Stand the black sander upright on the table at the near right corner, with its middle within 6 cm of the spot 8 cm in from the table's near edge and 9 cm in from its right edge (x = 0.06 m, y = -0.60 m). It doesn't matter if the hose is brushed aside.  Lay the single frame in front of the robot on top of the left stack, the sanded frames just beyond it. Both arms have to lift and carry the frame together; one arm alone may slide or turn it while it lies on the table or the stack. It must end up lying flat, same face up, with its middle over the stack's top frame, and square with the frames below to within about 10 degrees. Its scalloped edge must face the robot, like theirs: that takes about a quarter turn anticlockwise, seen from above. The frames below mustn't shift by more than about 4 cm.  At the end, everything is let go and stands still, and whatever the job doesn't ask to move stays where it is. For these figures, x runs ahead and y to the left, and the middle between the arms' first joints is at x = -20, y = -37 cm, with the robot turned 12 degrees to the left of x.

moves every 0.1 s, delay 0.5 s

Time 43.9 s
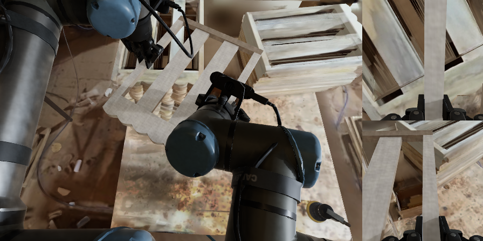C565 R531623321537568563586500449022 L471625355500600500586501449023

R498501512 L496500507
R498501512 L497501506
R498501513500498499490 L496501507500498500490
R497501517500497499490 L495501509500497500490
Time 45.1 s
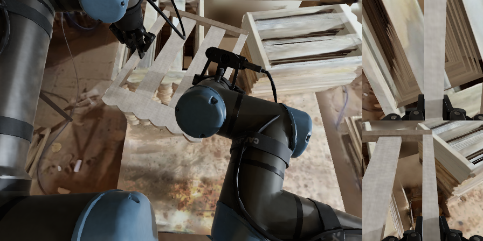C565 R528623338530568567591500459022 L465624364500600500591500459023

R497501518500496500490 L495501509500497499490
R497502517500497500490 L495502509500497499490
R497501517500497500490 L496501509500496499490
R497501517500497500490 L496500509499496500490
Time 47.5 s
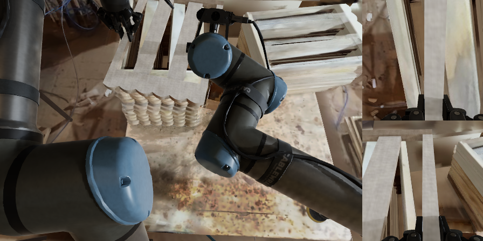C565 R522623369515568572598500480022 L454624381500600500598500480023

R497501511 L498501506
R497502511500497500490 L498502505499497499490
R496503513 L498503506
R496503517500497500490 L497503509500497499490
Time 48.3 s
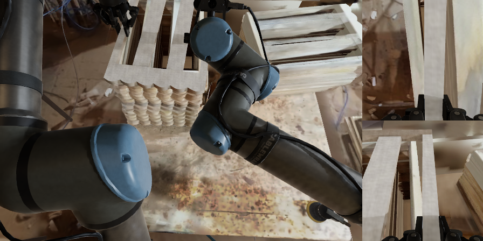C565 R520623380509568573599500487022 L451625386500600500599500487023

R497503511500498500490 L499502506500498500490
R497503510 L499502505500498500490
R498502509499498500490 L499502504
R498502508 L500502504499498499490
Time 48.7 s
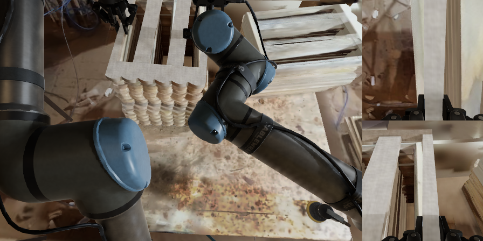C565 R518623385507568573600500491022 L449625389500600500600500490023

R498502505 L500502503
R499504503 L501504502
R499506502500499500490 L501505501
R499507502 L501506501
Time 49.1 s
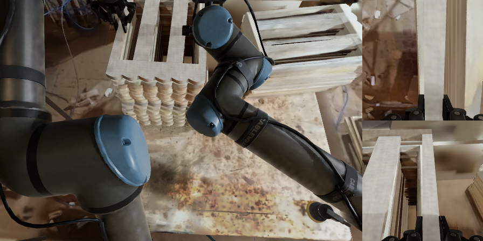C565 R518624388506568573600500492022 L448626391500600500600500492023

R499505503 L501505501
R500504502 L501505501
R499503502 L501504501
R500504502 L501503501
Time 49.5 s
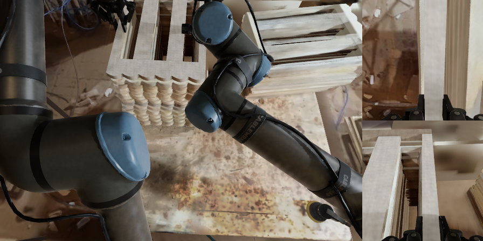C565 R517624390505568573600500493022 L448626392500600500600500494023

R500504502 L502503501
R500504502 L502503501500499500490
R500504502 L501504501
R499505502 L501504501
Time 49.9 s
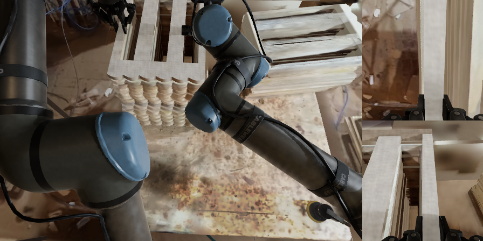C565 R517626391504568573600500494022 L448628392500600500600500494023

R499504502500499500490 L501503501
R500504502 L501504500
R500504501 L502504500
R500502501 L502504501
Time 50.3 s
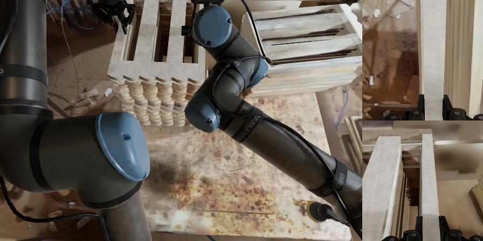C565 R517627391504568573600500494022 L448629393500600500600500495023

R500501502 L501502501
R499502502 L501503501
R499502502 L501503501
L501502500
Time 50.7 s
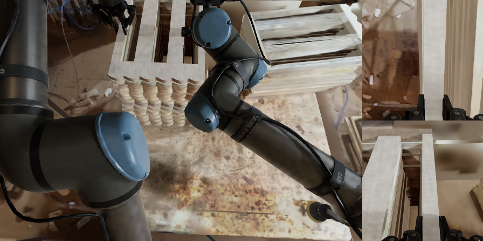C565 R517629392504568573600499495022 L447630393500600499600500495023

L502501500
L502501500
L502500500
L502501500
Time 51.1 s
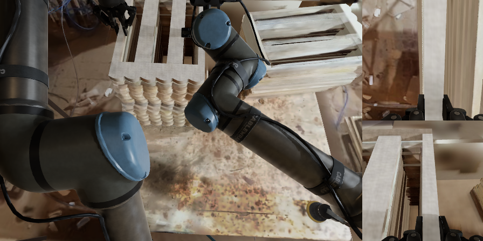C565 R516629392504568573600500495022 L447631393500600500600500495023

L502501500
L502501500
L502501500
R500502500 L502502500
R500503500 L502502500
R500503500 L502503500
R500502500 L502502500
L502503500
R500501500 L502502500
R500501500 L502502500
R500502500 L502502500
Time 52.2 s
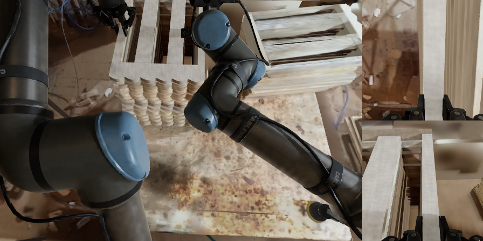C565 R516630392504568573600500495022 L447631393500600500600500495023

R500502500 L502502500
R500502500 L502502500
L502501500
R500502500 L502501500
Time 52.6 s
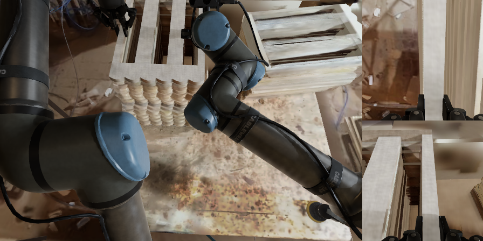C565 R516631392504568573600500495022 L447632393500600499600500495023

R500502500 L502501500
R500500500 L500500500
hold
hold
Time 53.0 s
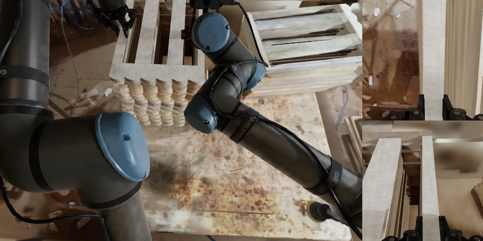C565 R516631392504568573600500495022 L447633393500600499600500495023

hold
hold
R500500500500500500535 L500500500500500500534
R500500500500500500535 L500499500500500500534
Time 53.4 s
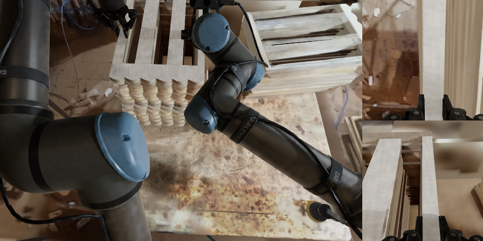C565 R516631392504568573600500495022 L447634393500600500600500495023

R500499499500500500535 L500499499500500500534
R500499499500500500526 L500498499500500500526
R500493495500500500514 L500493495500500500513
R500487492 L500488492
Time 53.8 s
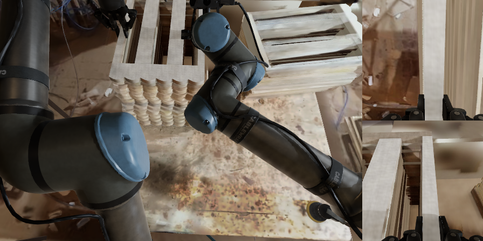C565 R516631392504568573600500495022 L447633393500600500600500495023

R500476484 L499477484
R499469478 L499471478
R499461466 L499463467
R499458460 L499460460
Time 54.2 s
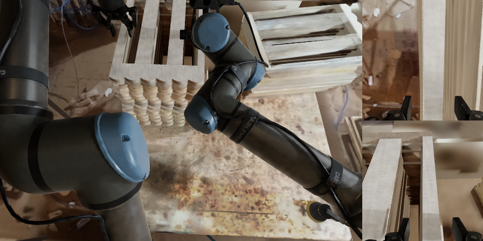C565 R516631392504568573600500495057 L447633393500600500600500495057

R499462461 L498464461
R499468468 L498470468
R500483483 L499485483
R501492493 L500494493
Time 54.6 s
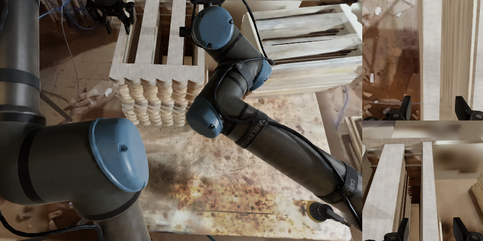C565 R516621384504568573600500495057 L447622385500600500600500495057

hold
hold
hold
hold
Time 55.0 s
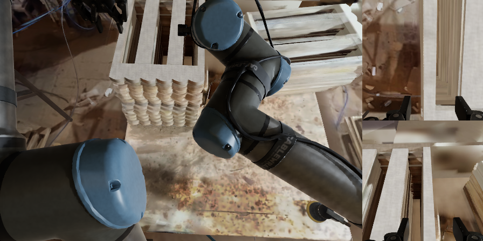C565 R515609372503568573600500495057 L446611373500600500600500495057

hold
hold
hold
hold
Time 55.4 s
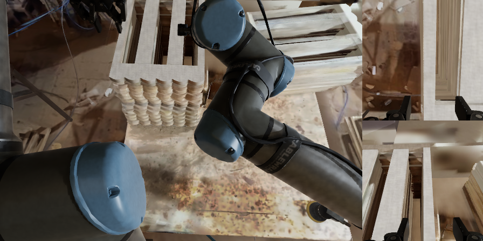C565 R515609372504568573600500495057 L446611373500600500600500495057

hold
hold
hold
hold
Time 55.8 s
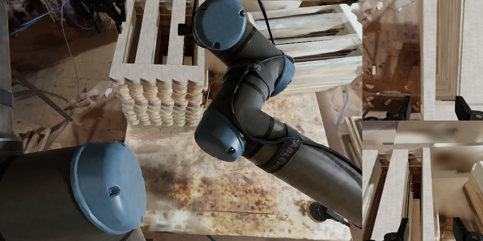C565 R516609372504568573600500495057 L446611373500600500600500495057

done
